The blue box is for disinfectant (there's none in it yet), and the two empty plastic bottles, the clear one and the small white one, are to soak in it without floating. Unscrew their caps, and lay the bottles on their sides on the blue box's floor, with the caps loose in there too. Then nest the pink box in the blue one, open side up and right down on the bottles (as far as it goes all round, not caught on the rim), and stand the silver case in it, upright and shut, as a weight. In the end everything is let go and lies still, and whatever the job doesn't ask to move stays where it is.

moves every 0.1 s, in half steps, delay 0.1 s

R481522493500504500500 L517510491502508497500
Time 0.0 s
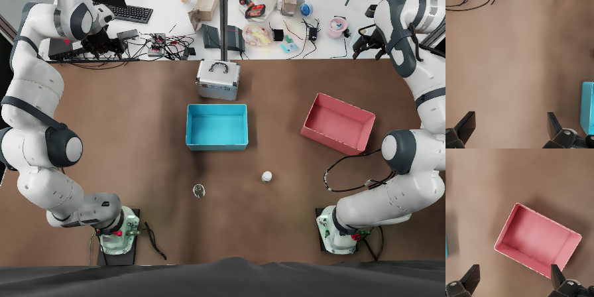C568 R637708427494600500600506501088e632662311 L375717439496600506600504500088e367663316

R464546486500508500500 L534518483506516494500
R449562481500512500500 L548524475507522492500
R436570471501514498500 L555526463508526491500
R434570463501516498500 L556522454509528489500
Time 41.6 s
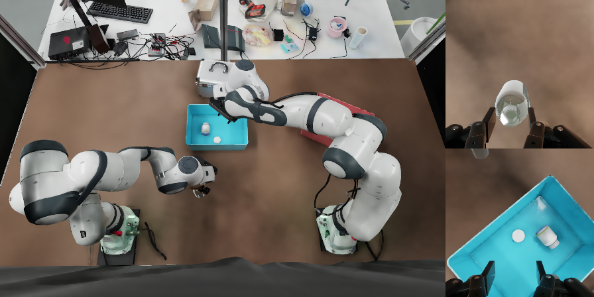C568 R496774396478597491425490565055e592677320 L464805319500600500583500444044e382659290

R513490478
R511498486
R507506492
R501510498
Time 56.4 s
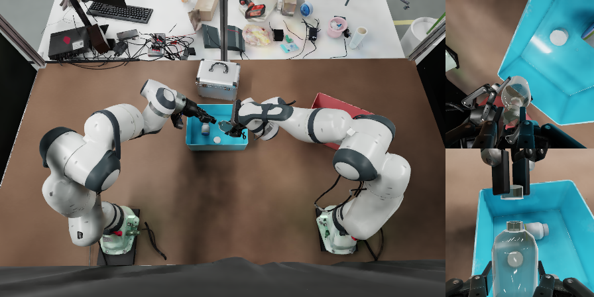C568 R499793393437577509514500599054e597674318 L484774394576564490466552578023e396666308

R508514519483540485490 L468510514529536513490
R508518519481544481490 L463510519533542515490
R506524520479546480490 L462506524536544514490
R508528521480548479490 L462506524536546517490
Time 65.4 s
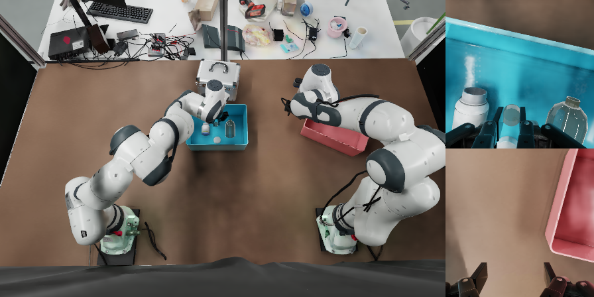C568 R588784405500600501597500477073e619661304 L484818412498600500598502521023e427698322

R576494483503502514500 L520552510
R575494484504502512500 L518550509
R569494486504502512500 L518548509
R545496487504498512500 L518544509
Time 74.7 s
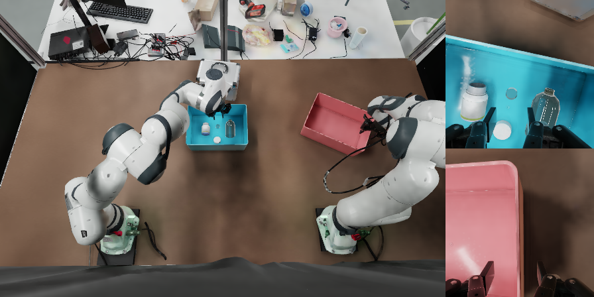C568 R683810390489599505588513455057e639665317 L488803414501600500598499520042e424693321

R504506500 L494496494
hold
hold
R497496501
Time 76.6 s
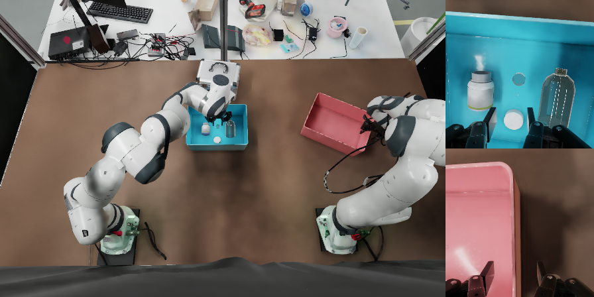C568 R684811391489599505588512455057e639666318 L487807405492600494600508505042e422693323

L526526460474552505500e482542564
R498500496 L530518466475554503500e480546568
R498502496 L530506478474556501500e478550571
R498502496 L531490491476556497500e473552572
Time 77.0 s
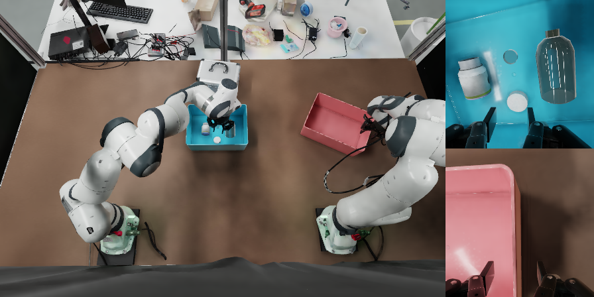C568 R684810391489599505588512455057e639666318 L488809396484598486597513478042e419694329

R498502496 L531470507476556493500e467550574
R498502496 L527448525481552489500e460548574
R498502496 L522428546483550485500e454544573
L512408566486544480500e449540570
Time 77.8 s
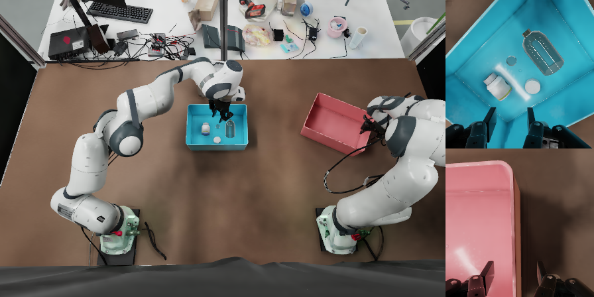C568 R684811390489599505588512454057e639666318 L486785406479597489574508433042e405698344

L430356628498514473500e430528551
L413360630499510474500e430524547
L397366625499506474500e429522541
L388374617499502474500e432520536
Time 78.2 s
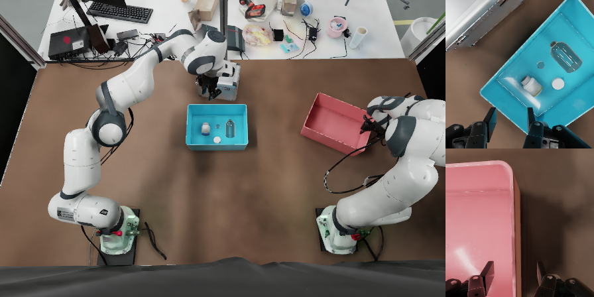C568 R684811390489599505588512454057e639666318 L473761425485599496568507427042e394697350

L383386605499500474500e435518531
L383400590498498476500e440516527
L389418576497496477500e447516522
L403436561496496479500e458516519
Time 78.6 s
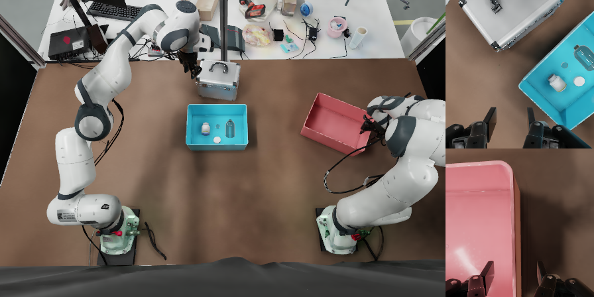C568 R684811390489599505588512454057e639666318 L454742440491600501569507428042e384697352

L424454548494498482500e469518516
L451474531493500484500e483518513
L477490519492500486500e493518512
L493502512494502487500
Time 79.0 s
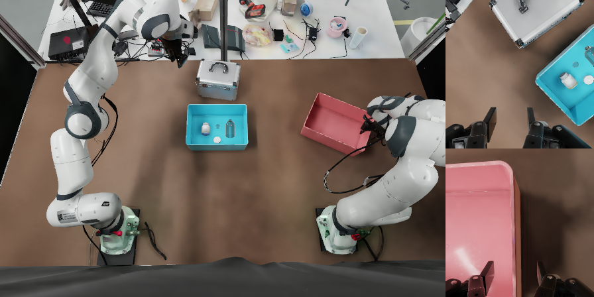C568 R684811390489599505588512454057e639666318 L442733446495600503571506430042e378696353

L497506510493502489500
L498506508493502489500
L495506509493502489500
L495504509495502490500
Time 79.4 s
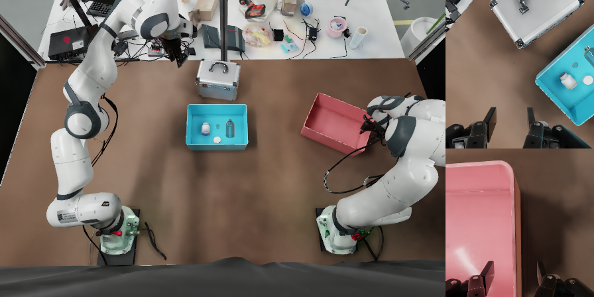C568 R683811390489599505588512455057e639666318 L442733446495600502571505430042e378697354

L495504509495502490500
L494504506495502492500
L496502502
hold
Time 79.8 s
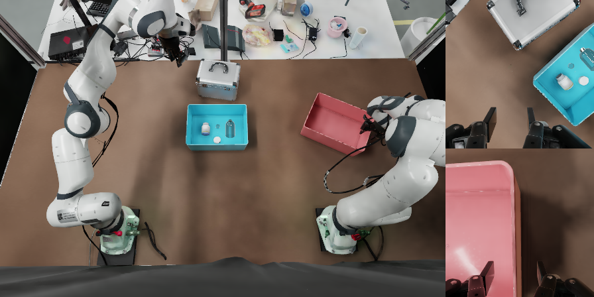C568 R683811390489599505588512455057e639666318 L442734448500600500571500429042e378698355

L502496497
L502494497
L502494497
hold
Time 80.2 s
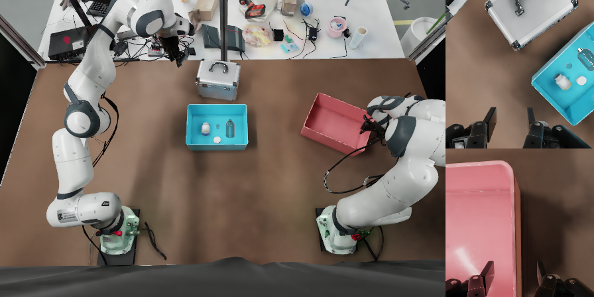C568 R683811390489599505588512455057e639666318 L442734448501600499570498429042e378699355

hold
L497496501
L495496501
L495496501
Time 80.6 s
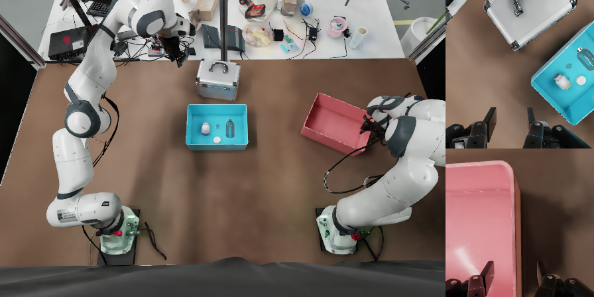C568 R683811390489599505588512455057e639666318 L442734447501600499570499429042e378699355

L495496501
L495498501
L496498502
hold
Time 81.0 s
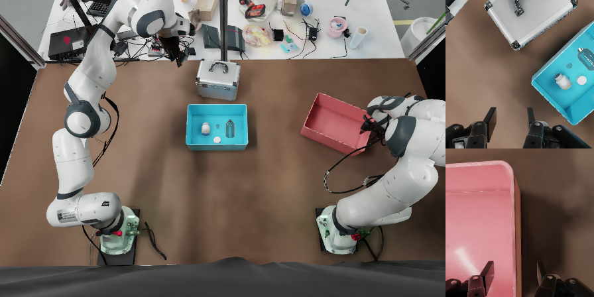C568 R683811390489599505588512455057e639666318 L442734447500600500570499429042e378699355

hold
hold
hold
hold
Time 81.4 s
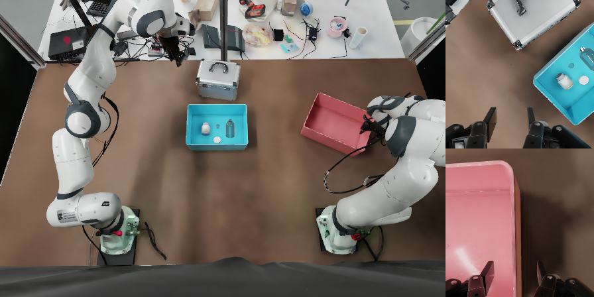C568 R683811390489599505588512455057e639666318 L441734448499600500570500429042e378698355

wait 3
R500500500500500500460 L508508507503500495540
R500500500500500500460 L515514514507500492540
R500500500500500500460 L523522521510500487540
R500500500500500500460 L526532523511500486531
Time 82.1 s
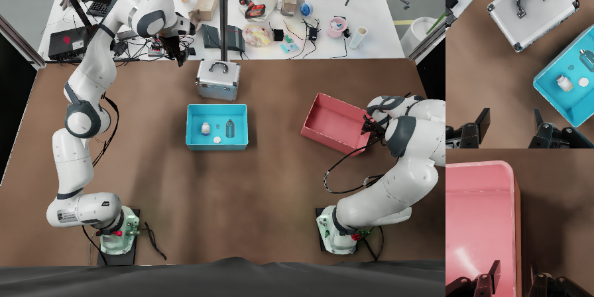C568 R683811390489599505588512455034e639666318 L443733449501600502570501429064e378698355

R500500500500500500474 L527538521511500486517
R500500500500500500483 L531542519512500484505
R500500500500500500495 L535542516510498483500
L536538514511498481500
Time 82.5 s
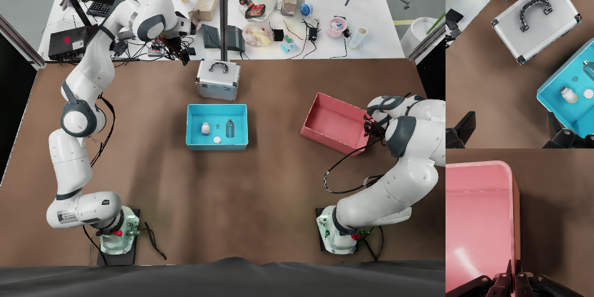C568 R684811390489599505588512454004e639666318 L445737454505600508570502428088e373699356

R499470502 L533534511509498482500
R500440504 L532530510510498483500
R499420506 L528524508509498485500
R496398511503500499496 L528522508509498485500
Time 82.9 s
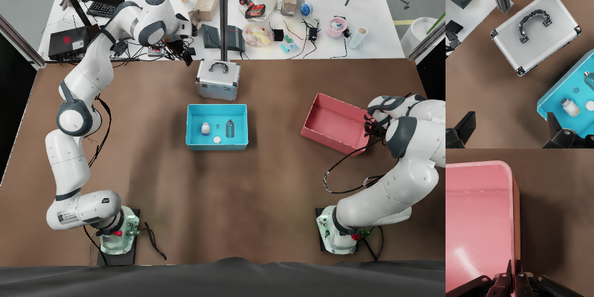C568 R684809390489599504589511456004e639665316 L448741457511599513570502428088e369700356

R491386515503498499496 L527520505508498484500
R487382513503496499496 L529520506508498484500
R491410511 L522516502507498485500
R480418514503496499496 L524516503507498485500
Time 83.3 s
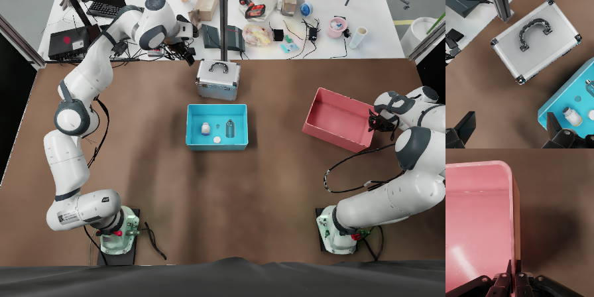C568 R682795391488599504590512458004e640661305 L451743459514597517570502428088e366701357

R470422515501494498496 L524516503507498485500
R459416517498490496496 L527518505508498484500
R442420523498490496496 L529518506508498484500
R427426528500488496496 L529520506509498482500
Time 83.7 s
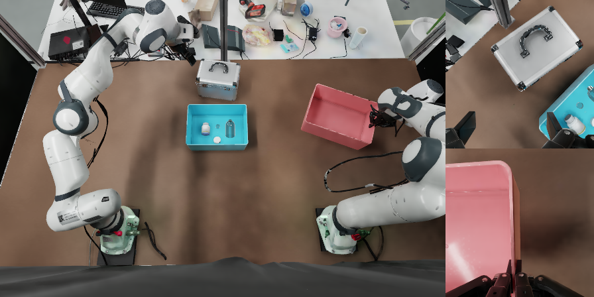C568 R677785392487599504592514463004e641659297 L453745461517596521570503428088e364703358

R420436529500488496496 L529520506509498482500
R416454527500488496496 L528518503507498481500
R416466524500488496496 L528518503507498481500
R414476523501490494496 L528516503507498481500
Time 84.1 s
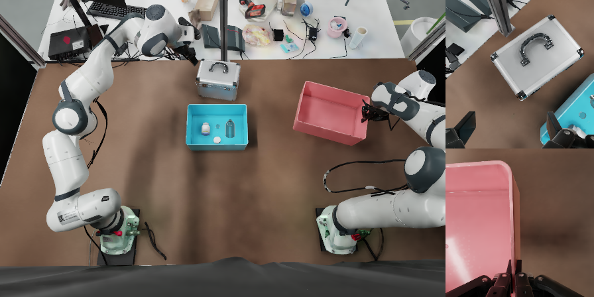C568 R663778395486599503595515471004e640659292 L455748464521595525570503428088e363705359

R441484516500494493496 L524510498505498484500
R440486515501494494496 L524510498505498484500
R435486515501492494496 L523510500508498484500
R423486519501490494496 L527510502509498482500
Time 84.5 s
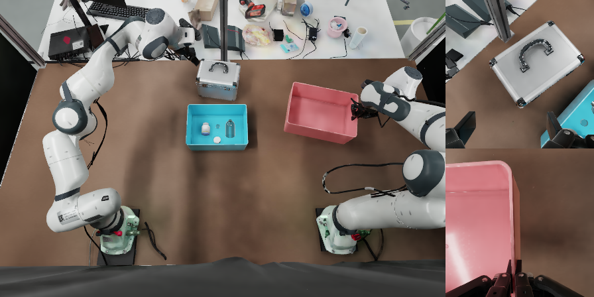C568 R652777397486599502596514478004e639658291 L457750466524593527570503428088e361707359

R439486517503494495496 L523510497506498483500
R435486519502494497496 L523512497505498484500
R432488520502494497496 L523512500506498483500
R418488523502492497496 L524512503506498483500
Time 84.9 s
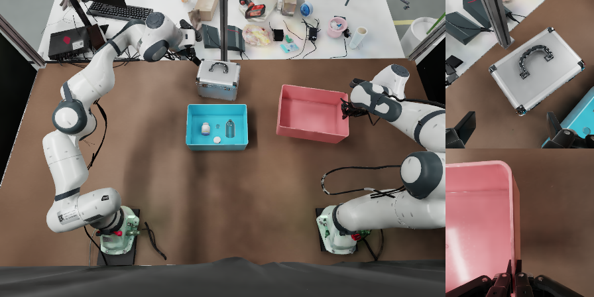C568 R641777399487599501598513484004e637658292 L459752468528591530569503428088e360708360

R435488522 L522510499505498484500
R429490525502496497496 L522510499505498484500
R425490527504494498496 L523510500506498483500
R414492530504492498496 L524512503509496482500
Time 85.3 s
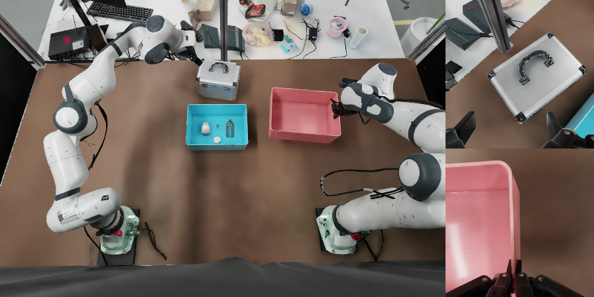C568 R630777399487599500599513491004e636658292 L461754470531589533569503428088e360710361

R433492530 L520510498506496483500
R427494533503496499496 L521510496505498484500
R423496535503496499496 L523510497506498483500
R409498539503496499496 L523510500507498481500
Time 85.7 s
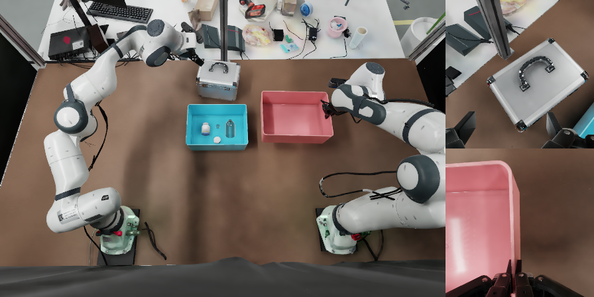C568 R620776399488599499599512498004e634658293 L463756472533587536569503428088e359712361

R426500537 L521506496505498484500
R419504538 L521508496505498484500
R416506538 L521506496506498483500
R405506538502506501496 L523506500506498483500
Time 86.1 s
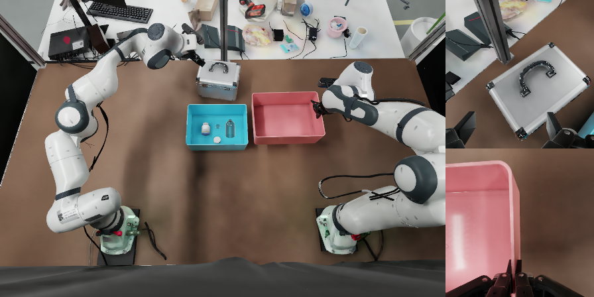C568 R609776400488599499599512502004e632658294 L465758474536585539569504428088e359714362

R423506538 L522504495503498483500
R417506537503506499496 L517502491502498485500
R413506536503506499496 L514496488501498487500
R399506535503508499496 L513494487500498488500
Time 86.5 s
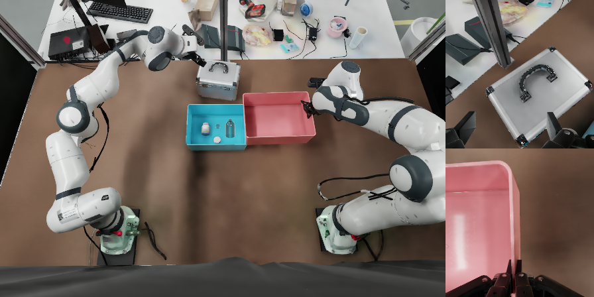C568 R598776400488599498599512502004e630659296 L466759475538583541569504428088e358715362

R418506535502508501496 L511492486500496488500
R414508534503508502496 L511492486500496488500
R411508535503508502496 L508494486499498490500
R399508535503508502496 L506496487498500492500
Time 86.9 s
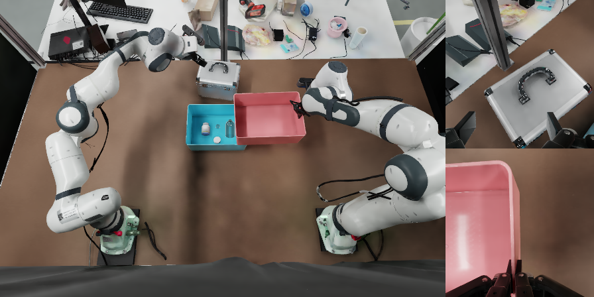C568 R587776400488599498599512502004e627659299 L467759474539582542570503429088e358716362

R415508533502506501496 L502496492499500495500
R408508533502506501496
R405510534502508501496
R393510534502508501496
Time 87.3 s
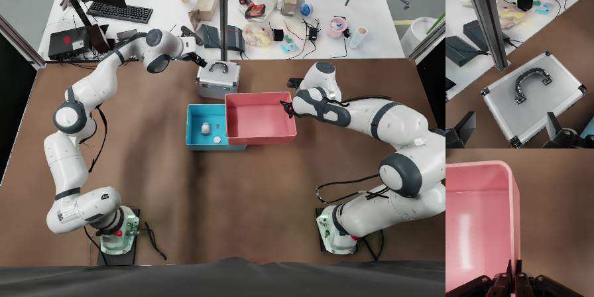C568 R577777401489599498599511503004e624660301 L467758473541581541570500429088e355716362

R411508531503508502496
R407510530503506502496
R403510530502508504496
R392508533502508504496
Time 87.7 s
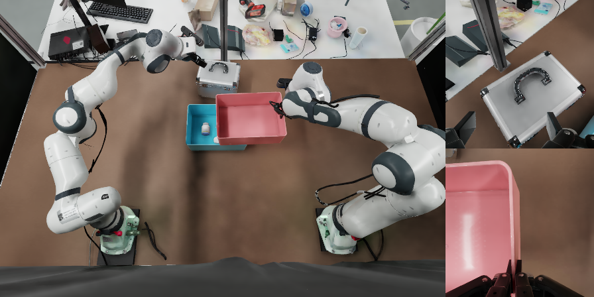C568 R565777401489599499599511503004e620661304 L467758473542581541570500429088e355717362

R409508531502508504496
R404510531501506503496
R398512530501506503496
R386512530501508503496 L498500503
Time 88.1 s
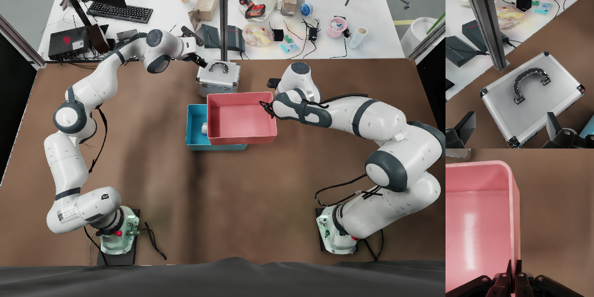C568 R554777401489599499599511503004e615663307 L468758473542581541570500429088e355717362

R406510528501508503496 L497500505
R407512526499508502496 L497500505
R417510525499506502496 L497500505
R420510524499506502496 L497500505
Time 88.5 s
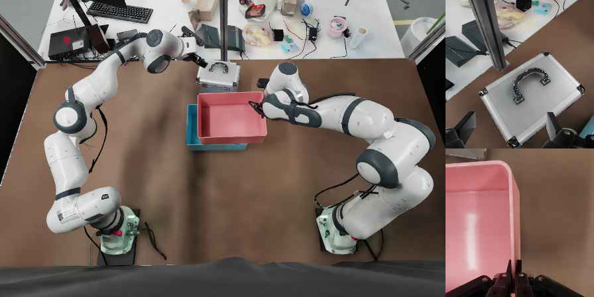C568 R542778402489599500599511502004e611665310 L468758473542581541570500429088e355717362

R426508523499506502496 L497500505
R434508521499506502496 L498500503
R444508520499508502496
R451508519500508500496
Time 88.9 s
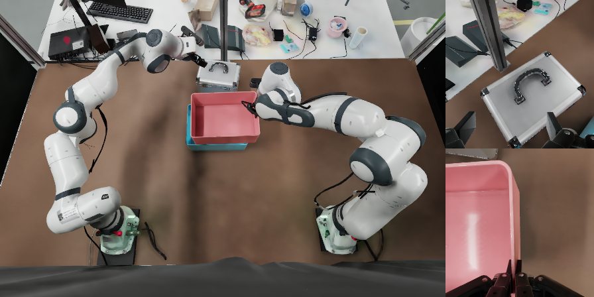C568 R535778402488599500599512503004e607667313 L467758473542581541570500429088e355717362

R454508519500506500496
R456508518500506500496
R456508518
R458508519500506500496
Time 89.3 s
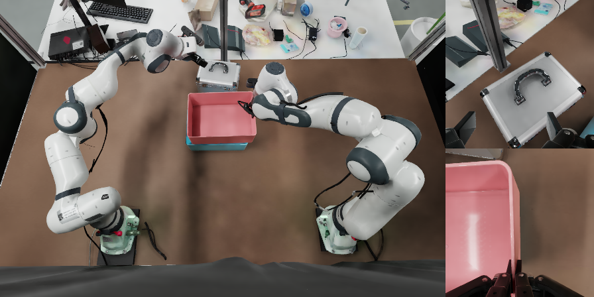C568 R531778402488599500599512502004e606668314 L468758473542581541570500429088e356717362

R461508518500506500496
R467508520500506500496
R473508518500506500496
R477508519500506500496
